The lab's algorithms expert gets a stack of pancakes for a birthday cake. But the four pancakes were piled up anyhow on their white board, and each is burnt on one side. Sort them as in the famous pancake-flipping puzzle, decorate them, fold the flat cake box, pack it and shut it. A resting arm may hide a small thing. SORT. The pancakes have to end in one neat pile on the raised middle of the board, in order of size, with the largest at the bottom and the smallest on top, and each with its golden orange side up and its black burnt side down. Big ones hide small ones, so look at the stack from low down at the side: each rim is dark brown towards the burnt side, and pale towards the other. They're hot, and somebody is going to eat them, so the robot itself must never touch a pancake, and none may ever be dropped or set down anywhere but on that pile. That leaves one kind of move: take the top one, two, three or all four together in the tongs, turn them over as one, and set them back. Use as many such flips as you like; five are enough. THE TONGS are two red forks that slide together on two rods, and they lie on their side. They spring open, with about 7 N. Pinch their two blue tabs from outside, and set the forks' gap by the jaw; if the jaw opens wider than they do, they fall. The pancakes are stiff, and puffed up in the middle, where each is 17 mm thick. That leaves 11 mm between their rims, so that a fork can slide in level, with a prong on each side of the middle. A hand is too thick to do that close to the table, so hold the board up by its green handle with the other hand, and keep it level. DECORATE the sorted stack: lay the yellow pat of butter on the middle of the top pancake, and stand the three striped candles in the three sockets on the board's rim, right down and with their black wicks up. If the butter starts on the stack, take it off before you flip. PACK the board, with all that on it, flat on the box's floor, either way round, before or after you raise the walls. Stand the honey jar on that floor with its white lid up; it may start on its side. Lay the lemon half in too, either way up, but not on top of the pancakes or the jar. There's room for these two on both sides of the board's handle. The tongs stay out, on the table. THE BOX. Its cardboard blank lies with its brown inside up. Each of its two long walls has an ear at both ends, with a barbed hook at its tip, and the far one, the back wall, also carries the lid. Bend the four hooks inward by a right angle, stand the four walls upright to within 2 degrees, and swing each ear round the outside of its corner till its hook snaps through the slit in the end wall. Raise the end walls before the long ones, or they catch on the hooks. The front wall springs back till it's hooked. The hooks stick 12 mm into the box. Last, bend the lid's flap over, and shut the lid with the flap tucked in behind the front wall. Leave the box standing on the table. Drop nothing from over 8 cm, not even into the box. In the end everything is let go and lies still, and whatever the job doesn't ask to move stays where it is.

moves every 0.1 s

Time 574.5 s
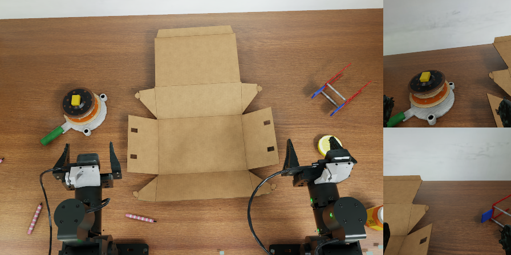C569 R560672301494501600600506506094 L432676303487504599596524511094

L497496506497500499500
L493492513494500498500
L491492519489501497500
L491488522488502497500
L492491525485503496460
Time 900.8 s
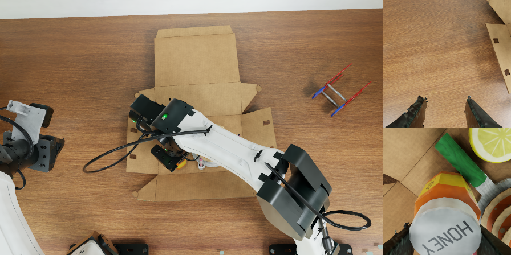C569 R483691305492599509570499571048 L413666304514581557596503472036

R500509500498500498490
R500509500498500498490
R500509500498500498490
R500509499498500498490
R500509499498500498490
R500509500
R500508500
R500508500
R500508499
R500507499
R500506500
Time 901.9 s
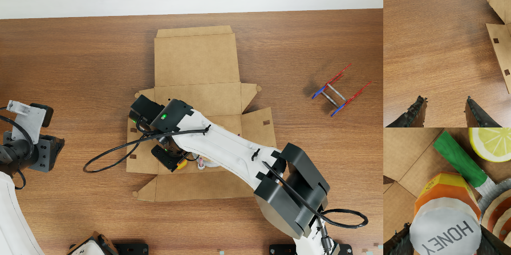C569 R484692305493599508570499571048 L413666304514581557596503472036

R499504500
R499504500
R499504500
R499503500
R499503500
R499502500
hold
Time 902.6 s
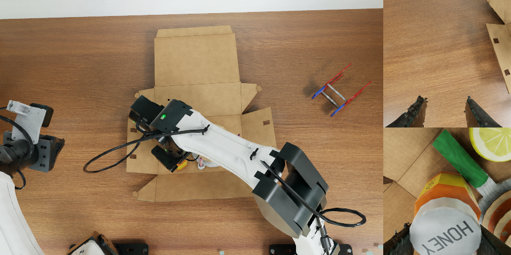C569 R484693305494600507570499571048 L413666304514581557596503472036

hold
R500501499 L510507493494498500512
L520514485488496499512
R500501499500500500527 L528522479482493499506
R500501499500500500527 L528526477479490499500
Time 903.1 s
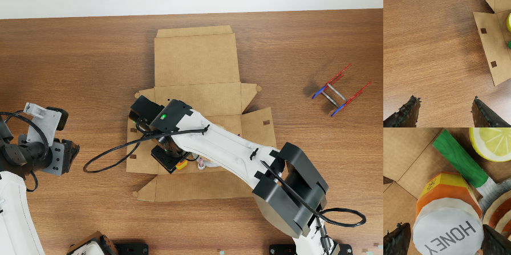C569 R484693305494600507570499571066 L422669301516586548596498472048

R501501499500500500515 L516521482483490500500
R500486499501500501500 L513522482482489500500
R499471499503500503500 L517524481481489500500
R497467501503500505500 L516523483482491500500
R496461502504500505500 L517524482481489501500
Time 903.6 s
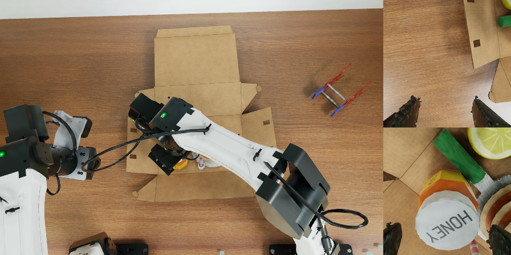C569 R484689305494600507570499571074 L431676295515594530598491480048

R497458501503500505500 L520526480479488501500
R497466501503500504500 L515522483482490501500
R497470501503500503500 L515522483482489501500
R498473500501500502500 L519524481480489501500
R497478500 L516521484483491501500
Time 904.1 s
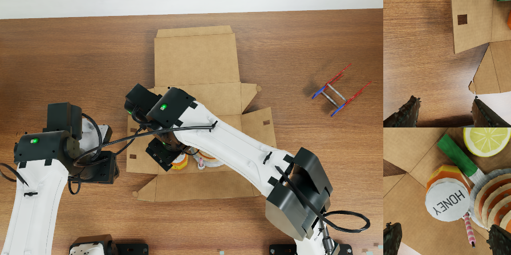C569 R484680305493599508570499571074 L441684290515598510598486490048

R510484501500504503500 L518521483483490501500
R526489500498508502500 L523521481482490500500
R529490498497509502500 L520519482483491500500
R533491497496511503492 L517517485484491500500
R536497495494513502492 L517515486486492499500
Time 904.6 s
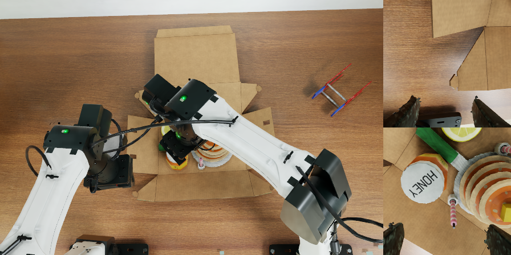C569 R494677307493600507576501565068 L449690285516599493599484501048

R542501495493515501484 L519516485485493499500
R528499496495511502484 L514512489489494499500
R527499493496511502489 L507507493492495500500
R531501490495512503500 L503504495495497500500
R539503489494515502500 L502504496497499500500
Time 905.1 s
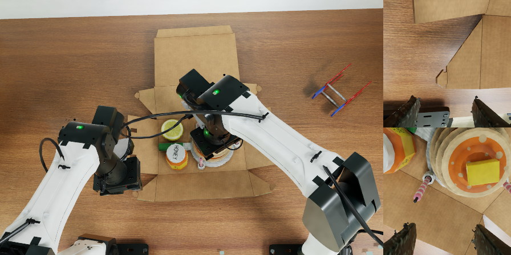C569 R509679306495600500586504551049 L453692283517597485598484508048

R527500492496512503500 L501503497
R524501489496512503500 L500503496497500501500
R528504486495513503500 L499504497498500502500
R534505483494515503500 L498504498498500503500
R535506482494516503500 L498504497498500502500
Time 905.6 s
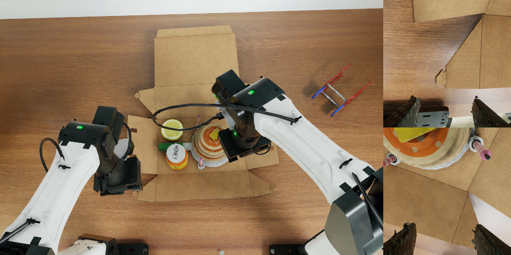C569 R523682303495600495594507534049 L453692283517597484598484508048

R533507479494517503500 L497504497498500502500
R530508478494516503500 L497504497498501502500
R528509476494517504500 L497504497498501502500
R525510475494516504500 L497503498498500502500
R521509476494515504500 L498503498498500502500
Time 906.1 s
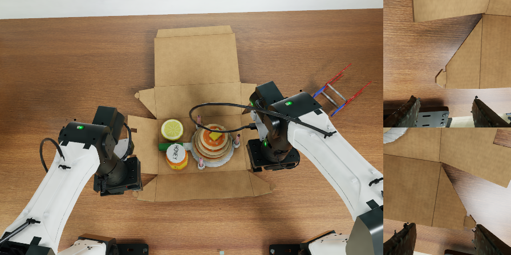C569 R537686295491599488599510512049 L453692283517597484598484508048

R514506482496511503500 L498503498498500502500
R510505484497509503500 L497503498498500502500
R507505485497508503500 L497503498498501502500
R507505485497508503500 L497503498498501502500
R505505487498507503500 L498503498498500502500
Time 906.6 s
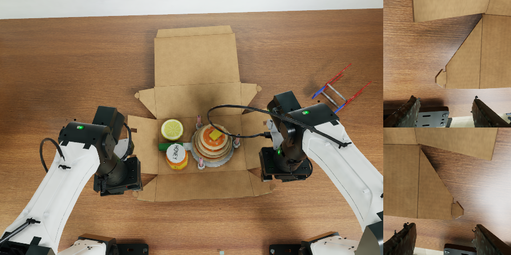C569 R542688290489598485599512501049 L453692283517597484598484508048

R504504489498506503500 L498503498498500502500
R503503490498506503500 L497504498498500502500
R502503490499505502500 L497504498498501502500
R500502492499504502500 L498503498498501502500
R499501494499503502500 L497503498498500502500
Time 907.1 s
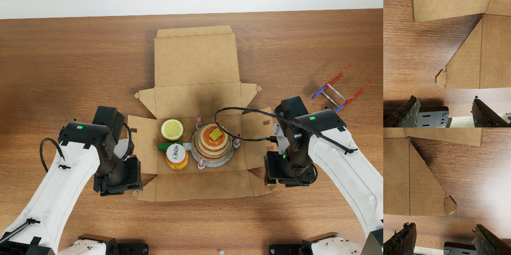C569 R544689288487598484599513496049 L453692283517597484598484508048

R499502498498502501500 L497503498498500502500
R500504500497500499500 L498503498498500502500
R500504500497500499500 L498503498498500502500
R500502500 L497503498498500502500
R499500501 L497503498498501502500
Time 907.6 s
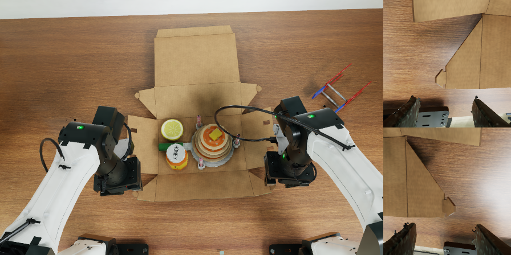C569 R544690288487598482599512496049 L453692283517597484598484508048

R499499502 L498503498498501502500
R499499502 L498503498498500502500
R499499502 L497503498498500502500
R499500502 L497503498498500502500
R499500502 L497504498498501502500
R499499502 L498503498498501502500
L498503498498500502500
R499499502 L497503498498500502500
R499500502 L497503498498500502500
R499500502 L498503498498501502500
R498506501500501501500 L499510497499500501500
R498511500501502502500 L501516497
R498514497500502503500 L501518496499499500500
R499515490497502503500 L502515496499499499500
R498510490497502503500 L502511496
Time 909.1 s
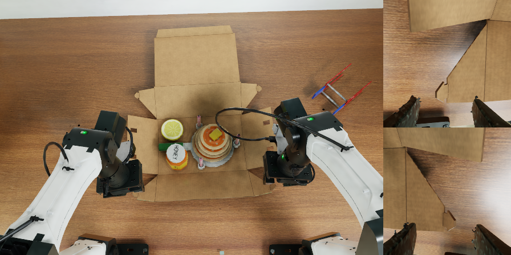C569 R544693289486598485599514495049 L454697282518597486598483509048

R498509491497501502500 L502509496
R497510492497501502500 L502509496
R497511491497501502500 L502511496
R497512490497501502500 L503511495
R497512489496501501500 L503510495
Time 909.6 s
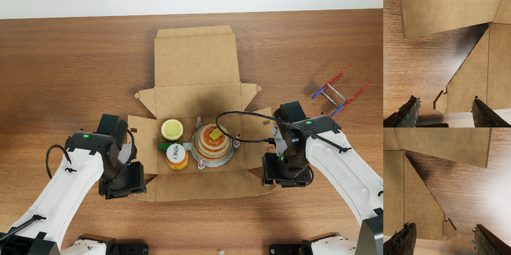C569 R544696289484598486599515495049 L454700282519597487598482509048

R498509490496501501500 L502508495
R499506491496501501500 L501506496
R498505491497501501500 L501505496
R498505492497501501500 L501504496
R498505492497501501500 L501504496
R498505492497501501500 L500504496
R498505492497501501500 L500504496
R498505491497501501500 L501504496
R498504491497501501500 L501504497
R498504491497501501500 L500504497
R498504492497501501500 L500504496
R498504492497501501500 L500504497
R498504492497501501500 L500504497
R498504492497500501500 L500504497
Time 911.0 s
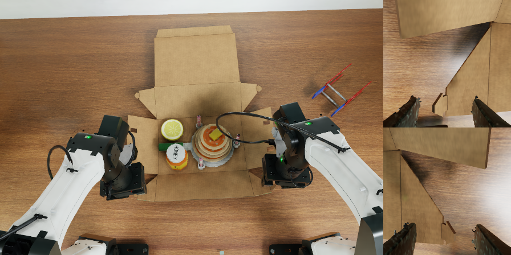C569 R544697289484598486599515494049 L455701282519597487598482509048

R498504492497500501500 L501504497
R498503493 L501504497
R498503494 L500503497
R499503494 L500503497
R499503494 L500503497
R499503494 L500503498
R499503494 L501502498
R499503494 L501502498
